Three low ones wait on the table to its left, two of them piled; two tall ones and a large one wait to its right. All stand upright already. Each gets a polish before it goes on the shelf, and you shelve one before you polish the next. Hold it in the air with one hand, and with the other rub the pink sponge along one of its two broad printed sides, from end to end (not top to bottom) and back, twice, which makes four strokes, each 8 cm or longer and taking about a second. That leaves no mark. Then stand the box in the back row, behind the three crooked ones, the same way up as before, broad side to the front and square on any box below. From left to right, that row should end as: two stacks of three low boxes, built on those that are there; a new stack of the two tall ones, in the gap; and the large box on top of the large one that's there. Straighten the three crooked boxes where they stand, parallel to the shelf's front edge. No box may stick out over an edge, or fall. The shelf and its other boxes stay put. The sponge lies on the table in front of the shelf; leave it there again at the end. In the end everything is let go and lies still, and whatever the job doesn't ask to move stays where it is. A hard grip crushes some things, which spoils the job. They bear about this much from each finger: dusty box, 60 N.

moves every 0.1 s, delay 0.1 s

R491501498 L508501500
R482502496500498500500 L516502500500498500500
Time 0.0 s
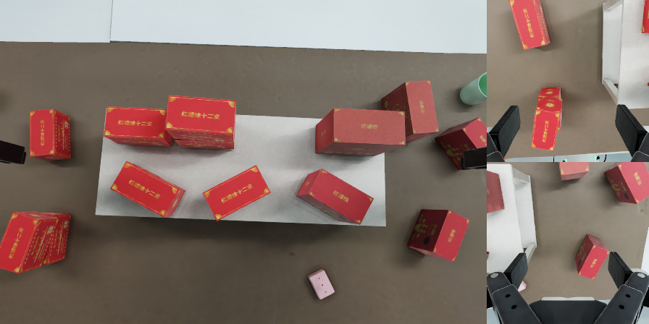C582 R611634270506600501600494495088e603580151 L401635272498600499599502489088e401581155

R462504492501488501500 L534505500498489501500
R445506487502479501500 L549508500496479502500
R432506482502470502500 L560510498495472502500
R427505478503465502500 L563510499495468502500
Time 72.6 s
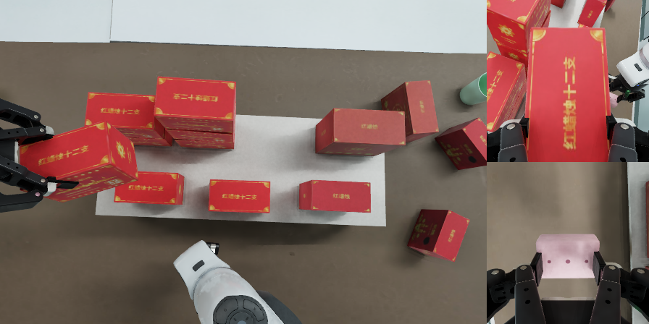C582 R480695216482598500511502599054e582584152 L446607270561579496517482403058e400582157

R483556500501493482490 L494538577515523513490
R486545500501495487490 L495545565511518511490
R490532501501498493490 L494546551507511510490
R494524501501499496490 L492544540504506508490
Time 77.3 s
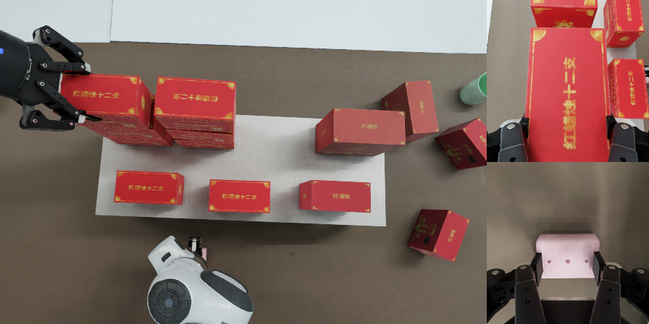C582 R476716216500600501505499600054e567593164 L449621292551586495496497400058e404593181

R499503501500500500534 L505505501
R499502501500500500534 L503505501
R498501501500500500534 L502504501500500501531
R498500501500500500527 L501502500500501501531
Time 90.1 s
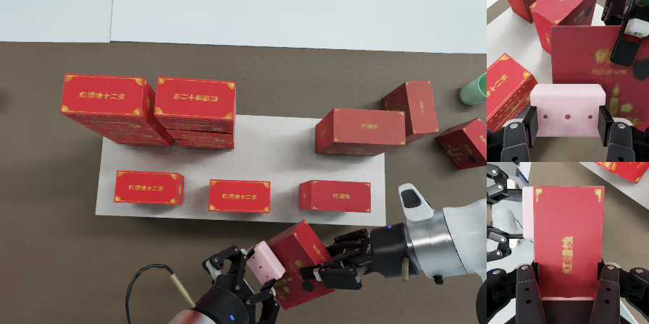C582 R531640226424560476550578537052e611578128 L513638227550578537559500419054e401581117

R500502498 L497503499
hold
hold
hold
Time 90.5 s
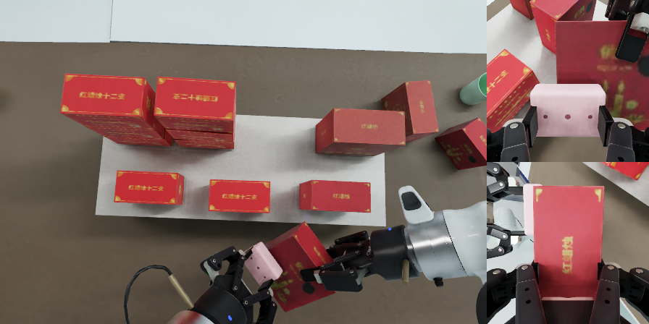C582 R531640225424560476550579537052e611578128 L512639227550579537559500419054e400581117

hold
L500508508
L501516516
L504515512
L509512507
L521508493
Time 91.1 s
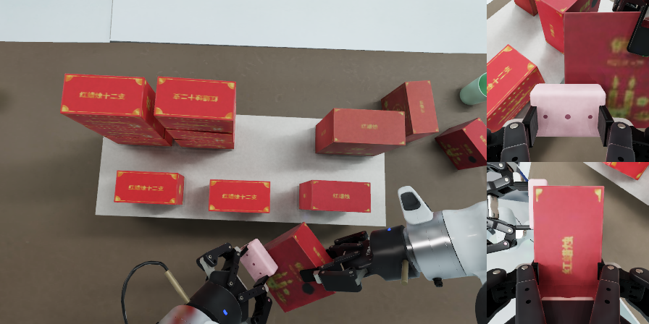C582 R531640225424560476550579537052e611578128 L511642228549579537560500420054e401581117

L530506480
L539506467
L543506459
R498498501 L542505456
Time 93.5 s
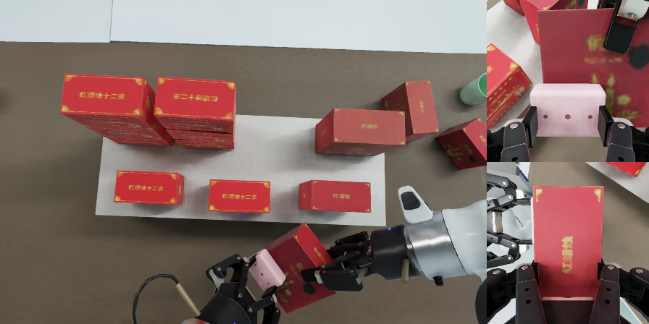C582 R532641225424560475550579535052e611578128 L517643220551578537559499419054e401581114

R497496502 L541505458
R497496502 L532505469
R497496502 L525505480e508499505
R497497502 L513504497e506497510
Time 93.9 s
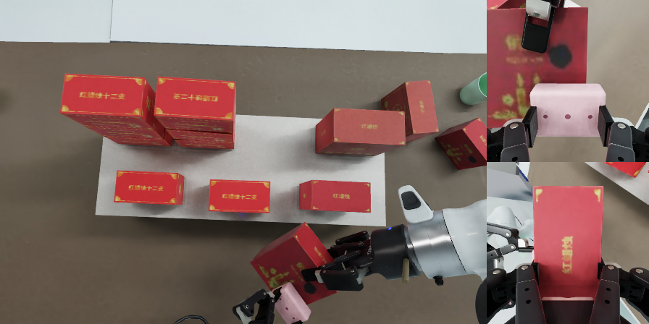C582 R531640225424560475550579537052e611578128 L526643207551578536559499419054e402582111

R498498501 L505504508
L496504521
L488504531
R501501498 L479505543
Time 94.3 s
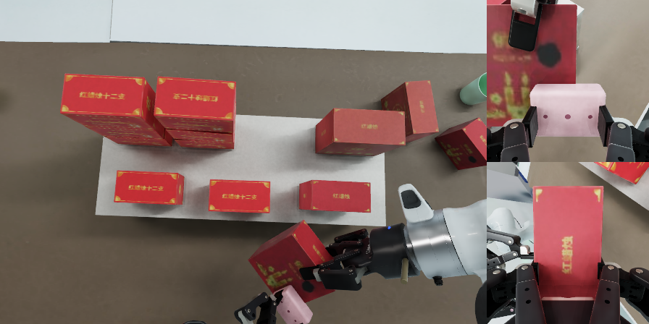C582 R531639227424560477550578538052e611578128 L524642210551578537560499420054e401582112

R501502497 L473508550
R501502496 L474510550
R502503496 L478510546
R502503496 L488510535
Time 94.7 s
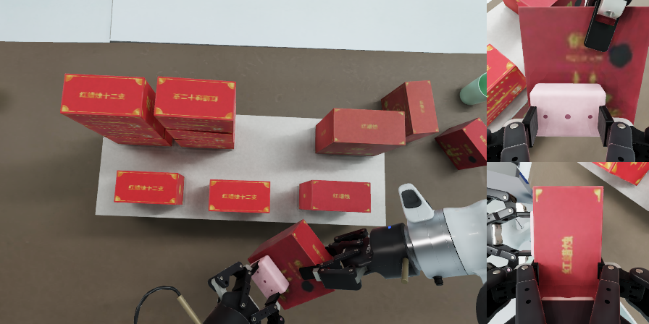C582 R530639226424560477550578537052e611578128 L513641224549578539561501421054e400581114

R502503497 L494510527498502500490
R502502498 L497499511498502500490
R502501499 L496487498
R502492504 L496476485
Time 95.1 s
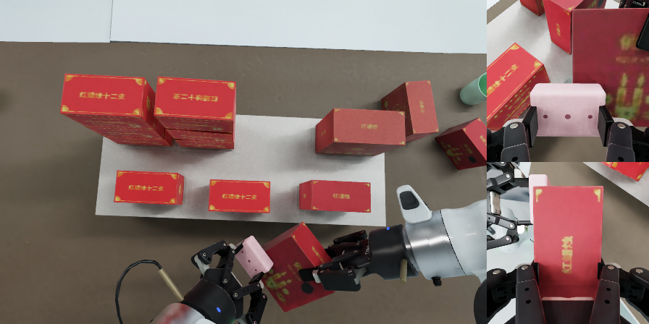C582 R530640225424560475550579537052e611578128 L508642229550578538560501420054e399581115

R501484508 L495466475
R498468519507499494490 L498462464
R495455529513497488490 L501463456
R489450543519493480490 L505471459
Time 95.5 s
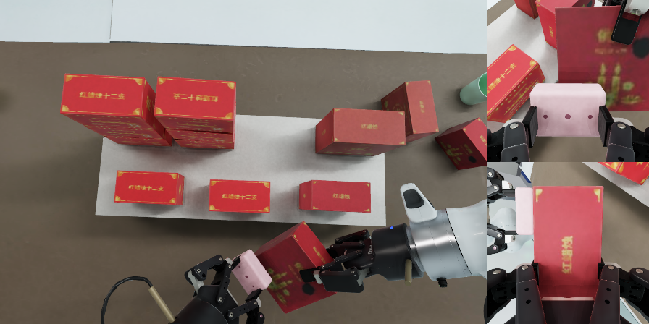C582 R530633228425562478551576540052e610578129 L507632221551578537558501419054e395583110

R482451552523489474490 L508480465
R474459566525485473490 L508490480
R469468578526482474490 L506497491498498501490
R474482591524479476490 L504501499498498501490
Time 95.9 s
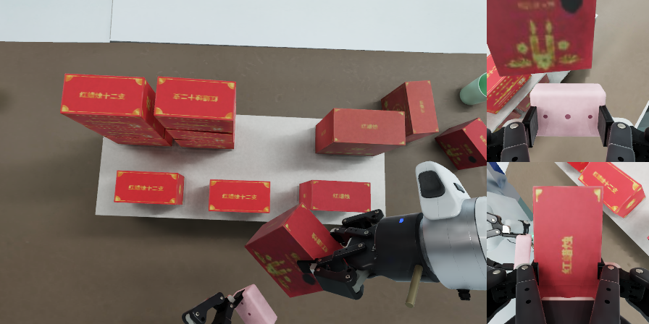C582 R524616239443581488559551563052e604579138 L508627212551578537558501418054e392585104

R482492599523477478490 L504502501498498501490
R496506604522473481490 L504501502498498501490
R507514605522471483490 L504501502498498501490
R514526595520469486490 L504500502
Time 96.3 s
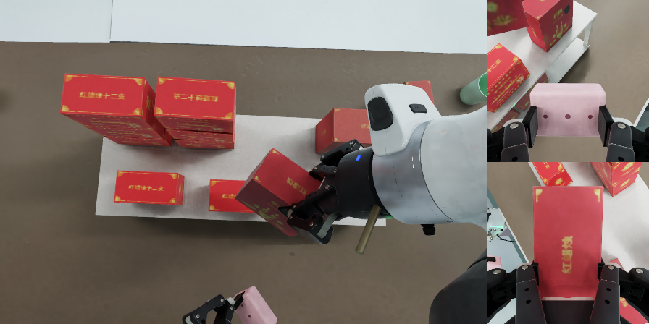C582 R520615262460591495547526584052e593584159 L508627211551578536558500419054e392585103

R519533585518469487490 L504499503
R518546570516468489490 L504499504
R515555557514467490490 L503500505
R511560543511475493490 L502501505
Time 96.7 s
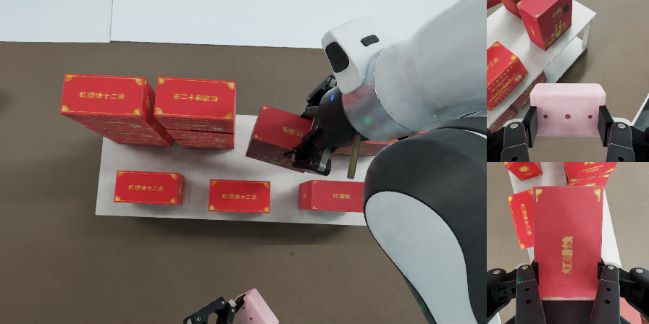C582 R524627282469595496519510598052e586592176 L509627211551578536559499419054e392585104

R507560534509483495490 L502501505
R505553524507491496490 L501501503
R506546515505494496490 L500500502
R507534510504496496490
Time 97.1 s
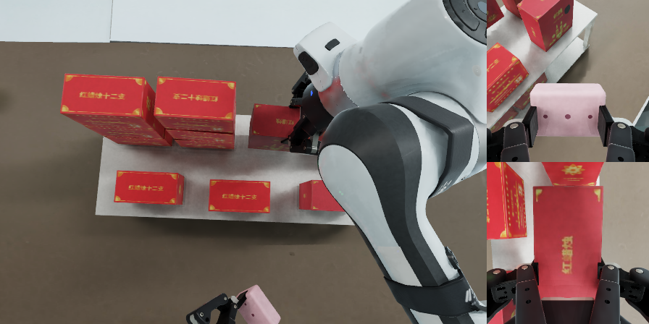C582 R523644288471596496507506600052e584595180 L510627212550579536559499419054e393585104

R507526508504497497490
R507519508505497497490
R508516507505497497490
R508511506505497497490
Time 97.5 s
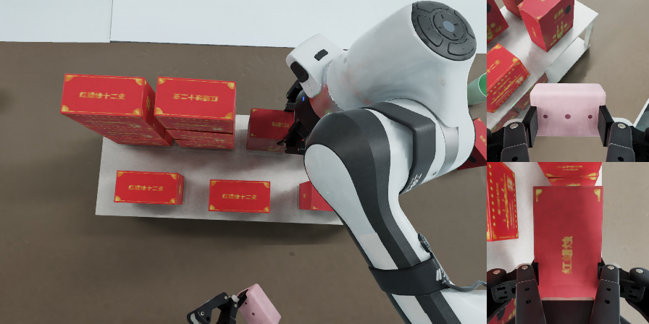C582 R523651289471596496507506600052e584595180 L510627212550579536559500419054e393585105

R509507505505497497490
R509503505505497497490
R509502504504497497490
R509501504504497497490
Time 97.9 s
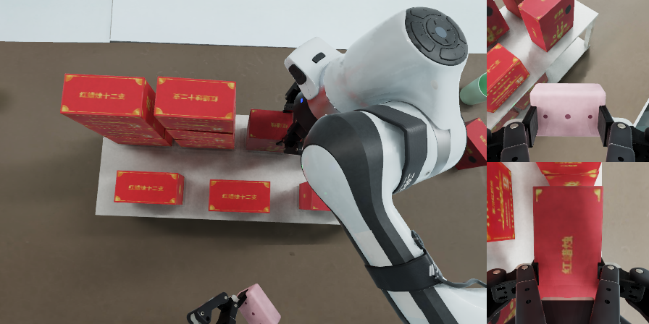C582 R523652289471596497507506600052e584595180 L510627212550579536559500419054e393585105

R509502505504497497490
R508502504504498497490
R505502503502499498490
R503501501
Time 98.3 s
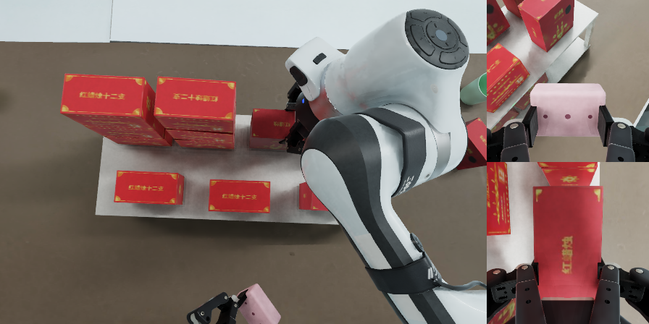C582 R524652290473596499505503600052e584595179 L510627212550579536559500419054e393585105

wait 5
R499502500
R499504499
R499505499
R499505499
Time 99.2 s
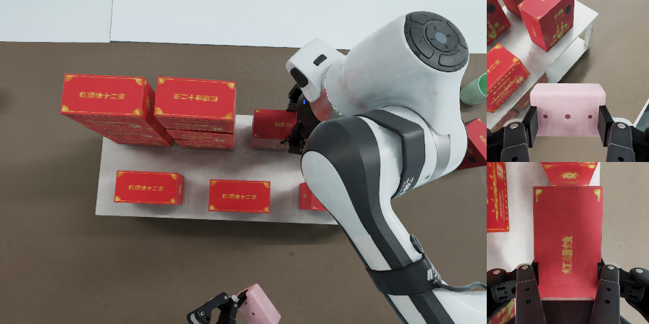C582 R525653290474597499505502600052e585594179 L510627212550579536559500419054e393585105

R499503499500500500535
R500501499500500500535
R500499499500500500535
R500498499500500500529
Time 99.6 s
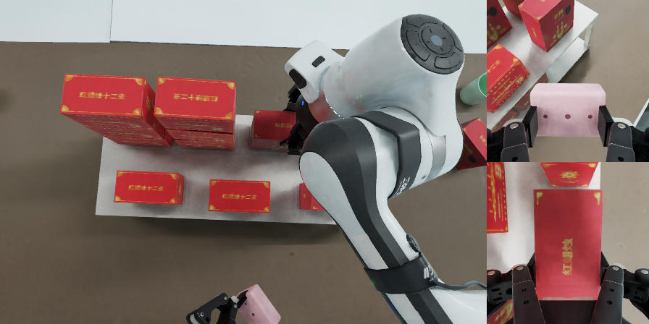C582 R525653290474596500505502600071e585594179 L510627212550579536559500419054e393585105

R502491500500500500517
R503485501499500500505
R512469503
R519455504
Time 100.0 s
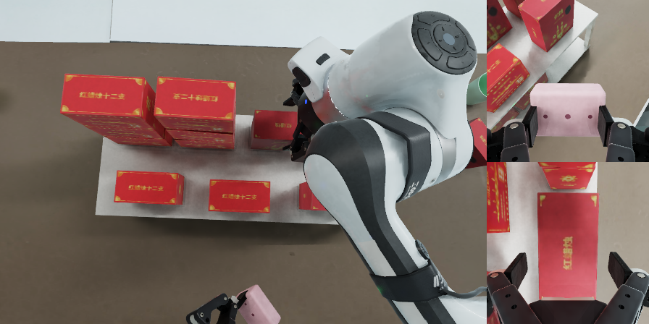C582 R525648290473596501505501600087e586594178 L509627212550579536559500419054e393585104

R534450505498502500500
R546451506498503501500
R561465504497507502500
R571477502495509504500
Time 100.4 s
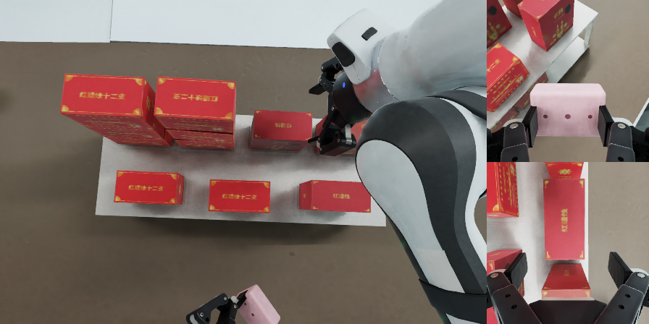C582 R539632292473596502508500600087e590593178 L509627212550579536559500419054e393585104

R577492498495511506500
R579502494495513508500
R579513489495514508500
R578519487496514509500
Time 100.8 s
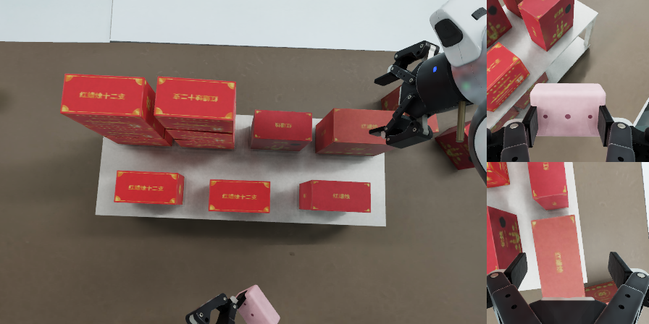C582 R566629293471596504522503598087e597590175 L509627212550579536559500419054e393585104

R575523487498515509500
R574525488499516509500
R573527490500517509500
R573528492501517509500
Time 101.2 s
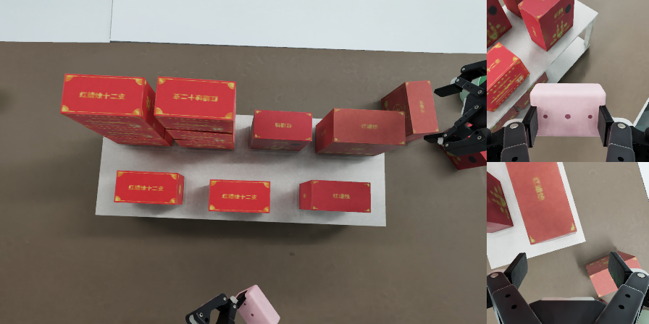C582 R593636291468594508537505593087e604585167 L509627212550579536559500419054e393585104

R572531495502518509500
R572533497503518508500
R571536500504519508500
R569537502505519507500
